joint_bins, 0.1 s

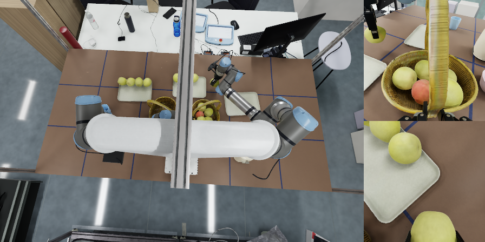R joints 53 -49 71 -76 128 0, 645 -258 92, -3 9 -100, 76 -65 -8, 69. L joints -14 -124 -95 -142 -88 -20, 315 -74 129, 23 -67 -70, -92 -39 7, 22. Camera -171 -12 1587, 29 2 -96, 5 -100 0

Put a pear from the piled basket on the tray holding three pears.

127 137 114 132 129 132 86 128 128 128 128 128 128 0
